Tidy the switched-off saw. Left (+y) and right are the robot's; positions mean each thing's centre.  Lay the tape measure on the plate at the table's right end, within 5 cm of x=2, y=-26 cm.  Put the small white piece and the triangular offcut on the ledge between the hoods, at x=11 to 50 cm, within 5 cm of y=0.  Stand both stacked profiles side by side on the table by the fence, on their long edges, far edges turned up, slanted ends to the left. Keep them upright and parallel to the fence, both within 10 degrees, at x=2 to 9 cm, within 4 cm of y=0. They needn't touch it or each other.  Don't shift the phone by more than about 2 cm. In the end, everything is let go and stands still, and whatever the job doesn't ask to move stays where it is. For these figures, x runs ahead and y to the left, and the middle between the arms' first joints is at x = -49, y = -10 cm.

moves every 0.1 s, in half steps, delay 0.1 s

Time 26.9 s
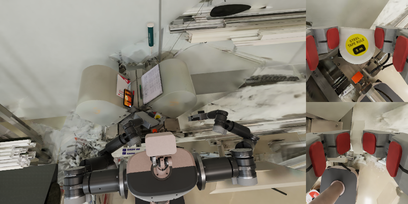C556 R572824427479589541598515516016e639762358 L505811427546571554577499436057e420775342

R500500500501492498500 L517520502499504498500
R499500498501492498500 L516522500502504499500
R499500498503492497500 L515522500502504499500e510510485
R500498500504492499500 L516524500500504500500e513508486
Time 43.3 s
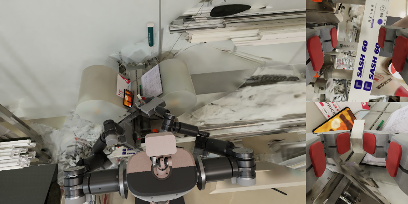C556 R469790452453556568582500557016e568761362 L467824375532595506513502401084e408775343

R492522515 L484506488499506504500
R491520513 L487506489499506502500
R493518512 L487506491499506502500
R495516512 L487504491501506502500
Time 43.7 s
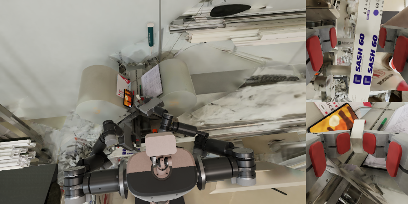C556 R467794455453556568582500557016e566760362 L464825373530595504508502400085e408775343

R494514510 L490504492501506502500
R494512508 L490504492
R496510507 L492504492499504502500
R496510507 L492504494e510502497
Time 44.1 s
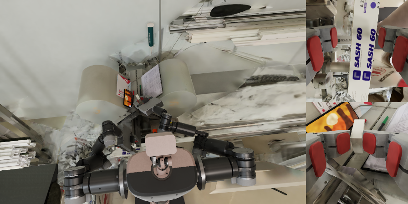C556 R466797457453556568582500557016e566760362 L462826371529596503504502400084e407776342

R497508505 L495502497e511504495
R497506505 L497502495500502500500
R497508505 L495502495501504502500
R497508505 L495502495
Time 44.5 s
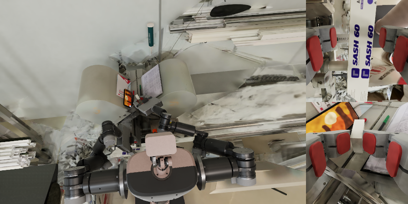C556 R465799458453556568582500557016e565759362 L460827370528596502502501400085e408776342

R497506505 L495502497498502501500
R499506504 L497502497
R499506504 L495500497500502500500
R499506502 L497500497
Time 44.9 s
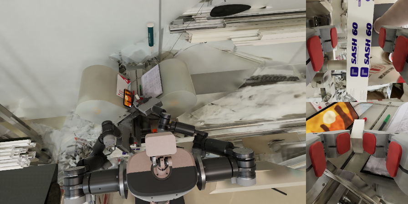C556 R465800459453556568582500557016e565759362 L459827369527596501501501400083e408776342

R499504502 L498502499
R499504502 L498502499501502502500
R499504502 L498502499e512502497
R499504502 L498500499e509502495
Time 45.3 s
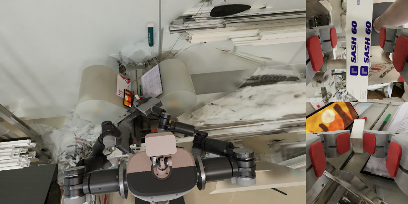C556 R464801460453556568582500557016e565758362 L459827369527596501499501400085e407777341

R499502502 L499500496
R499502502 L497502497500502500500
R499504502
R499504502 L498502499
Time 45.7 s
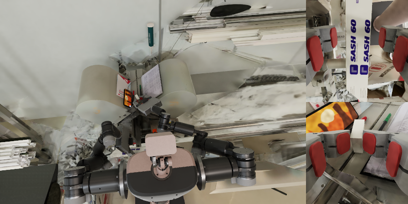C556 R464802460453556568582500557016e564758362 L458828368526596501498501400083e408777341

R499504502 L496500499498502501500
R499504502 L498500499
R499504502 L498500499
hold
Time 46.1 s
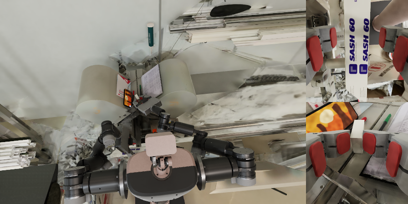C556 R464802461453556568582500557016e564758362 L457828368526597499497500400085e408777341

hold
hold
hold
hold
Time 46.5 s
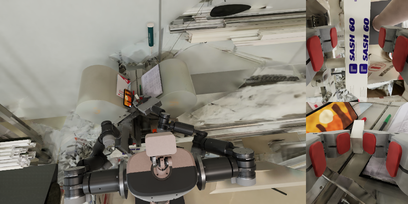C556 R464802462453556569582500557016e564757362 L457828368526597499497500400083e408777341

hold
hold
hold
hold
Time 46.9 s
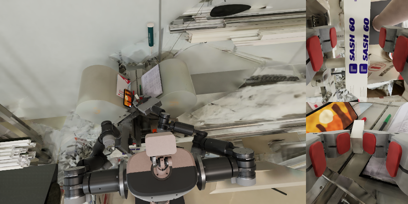C556 R464802462453556569582500557016e564757362 L457828368526597499497500400085e408777341

hold
hold
hold
hold
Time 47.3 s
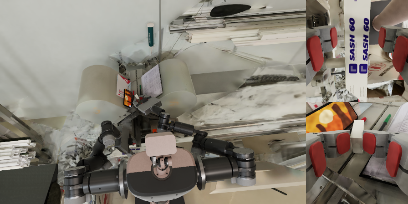C556 R464802462453556569582500557016e564757362 L457828368526597499497500400084e408777341

hold
hold
hold
hold
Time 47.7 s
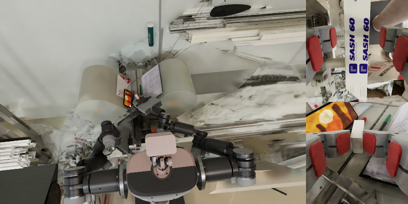C556 R464802462453556569582500557016e564757362 L457828368526597499497500400085e408777341

hold
hold
hold
hold
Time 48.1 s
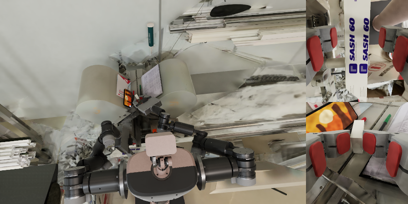C556 R464802462453556569582500557016e564757362 L457828368526597500497500400083e408777341

hold
hold
hold
hold
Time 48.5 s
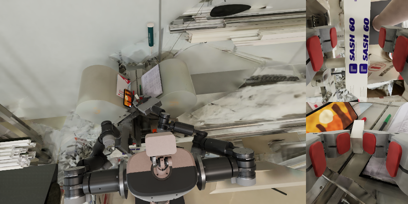C556 R464802462453556569582500557016e564757362 L457828368526597500497500400085e408777341

hold
hold
hold
hold
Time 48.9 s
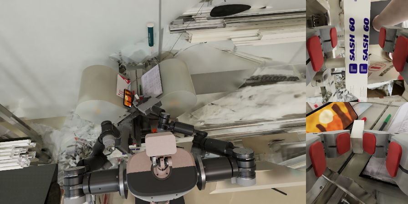C556 R464802462453556569582500557016e564757362 L457828368526597500497500400083e408777341

hold
hold
hold
hold
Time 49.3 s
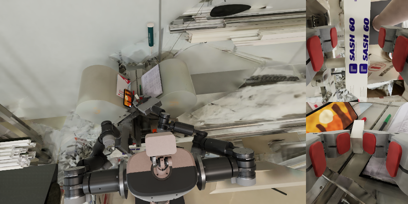C556 R464802462453556569582500557016e564757362 L457828368526597500497500400086e408777341

hold
hold
hold
hold
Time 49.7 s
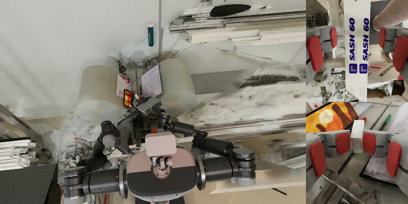C556 R464802462453556569582500557016e564757362 L457828368526597500497500400084e408777341

hold
hold
hold
hold
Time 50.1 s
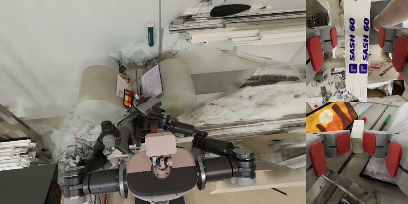C556 R464802462453556569582500557016e564757362 L457828368526597500497500400085e408777341

hold
hold
hold
hold
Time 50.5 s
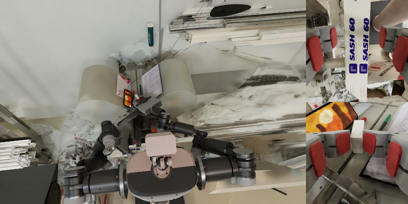C556 R464802462453556569582500557016e564757362 L457828368526597500497500400083e408777341

hold
hold
R500498500500498500512 L502512501502500501500
R500496500500498500512 L505522503
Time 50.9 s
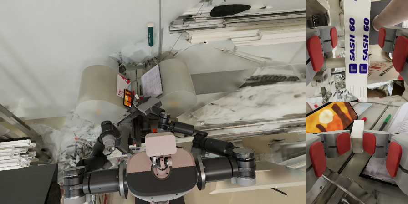C556 R464802461453556568582500557020e564757362 L457828368526597500497501400084e408777341

R500496500500500500513 L506526500
R500498500500500500513 L506526500501502502500
R500496500 L506528498
R500496500 L506526498
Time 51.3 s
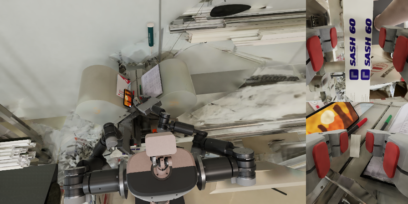C556 R463801461452556568582500557038e564757362 L459834368525597501496502400083e407780338

R504488493 L504520499
R508482485 L504516499e513510486
R506478484 L502514499e515512486
R507482486 L503512497
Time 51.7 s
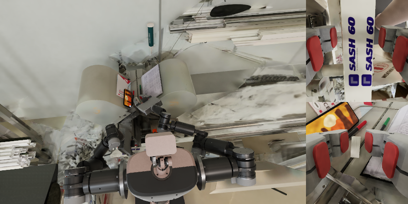C556 R464798460452555568582500557037e565758362 L460838368525597501496502400085e407781336

R508482485 L504512499
R510482483 L504512499
R508480483498500499500 L502510499
R508480483e495502495 L502510499
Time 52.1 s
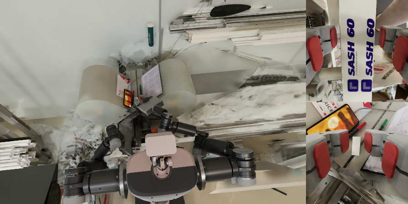C556 R467795456453556568582500557035e566760362 L461840368525597501496502400083e407783335

R504486491 L500508500e516506490
R506488490 L500506500e518508489
R513484486 L504508499
R512482484 L504508499
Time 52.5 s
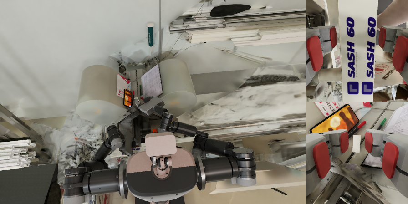C556 R468791453453557567582501557036e566760361 L461842368525597501496502400085e409784333

R511486489 L501506498
R513486488 L502504499500500500491
R517486487 L500504500500500500489
R512490491 Le514504492
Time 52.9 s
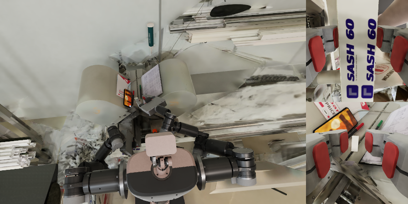C556 R471787451453557568582500557037e567761361 L462843368525597501496502400071e409784332

R512492493 L500502500500500500493e518504491
R516490491498500499500 L504502499500500500487
R516490491 L502502499500500500492
R516486490 L500504500500500500494
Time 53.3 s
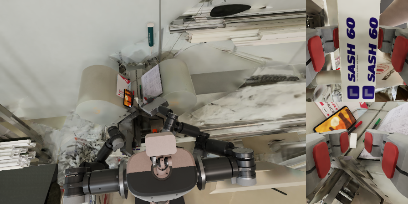C556 R475786449454558567582500557037e568762361 L461844368525597501496502400057e411785331

R516488490 L500504500500500500505
R516490491
R516490491
R516490491 Le517502493
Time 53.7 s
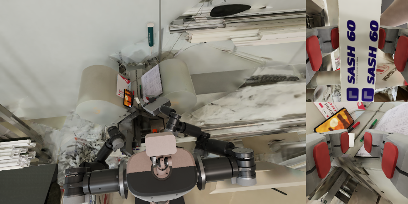C556 R479783447454558567583501556035e569763362 L462844368525597501496502400052e411785331

R516490491 Le519502493
R516488491
R516488491499500498500
R516490491
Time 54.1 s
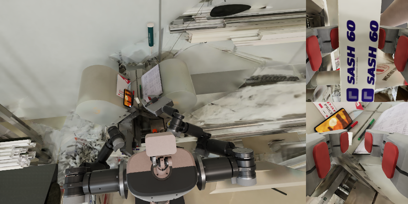C556 R483781446454558567583500556035e571764362 L462844368525597501496502400051e412785330

R516488490 L500490500
R516488490 L500482500
R522486488e513494511 L499476504
R525482487498500501500e511492511 L500470508
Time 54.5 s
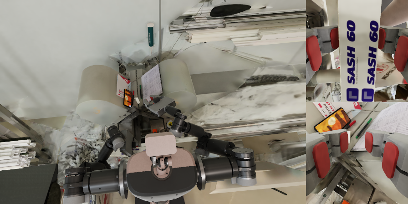C556 R487778443454558567583500556037e572763363 L461841368524597500496501400051e414784332

R535472482498500499506 L505466526500498500500
R541464477499500498508 L506464538502496501500
R532470481500500500513 L502476531
R521478486500500500514 L504484522e493484520
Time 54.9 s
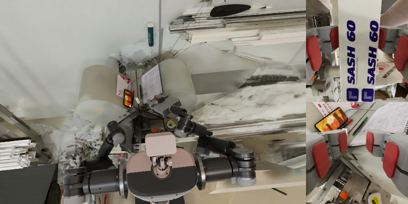C556 R494772439455559567583501556051e573761365 L462835374524597502498502400051e416779337

R518482489 L502488516e489484520
R516482490 L500490516501498502500
R518482489e510486514 L503490518
R518482489e510484516 L502488516
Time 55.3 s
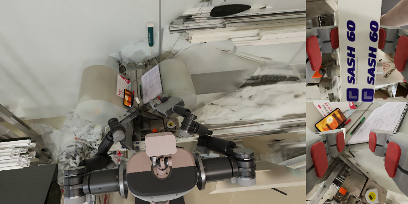C556 R498769437456560567583501555053e573760365 L462833377523597502499502400051e415776341

R519484493499500498512 L502490514502498499500e490488515
R514484492498498499511 L502490514e487488514
R512486493 L500492515
R511488493 L504492514501500502500
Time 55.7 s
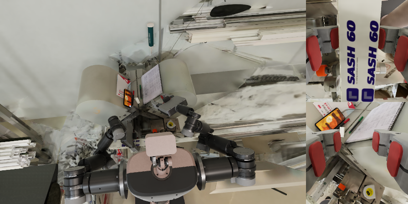C556 R502766435456561566583500555065e574757368 L462831380523597503500503400051e413774343

R509488494 L501492510
R509490494 L501492510
R507490494 L503494510e488490509
R507492496 L502496508502498499500e486492510
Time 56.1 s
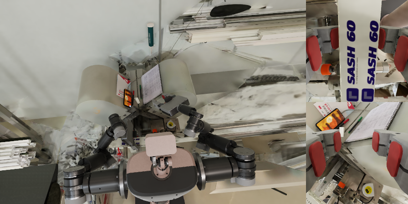C556 R504764434456561566583500555065e574756368 L463829382523597503500503400051e414771345

R507492496 L498496509
R505494497e508490508 L502496506
R514486490500500500508e509482512 L503488518501500502500
R525476487499502498507 L504480530502498501500
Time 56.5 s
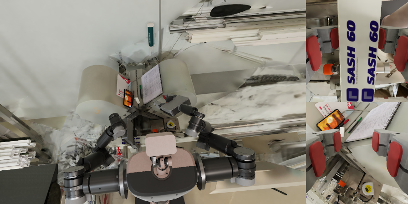C556 R506762433456561566583501555067e574755369 L463828384522597504502504400051e412770347

R514482492 L503486520
R501492496 L502494506e496490507
Le495494505
hold
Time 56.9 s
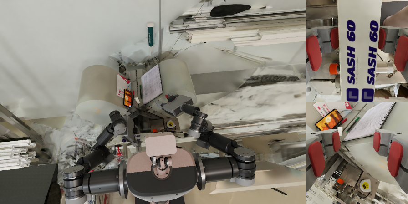C556 R509760431457562566584500554070e574752370 L464826387522597505502505400051e412767349

hold
hold
hold
hold
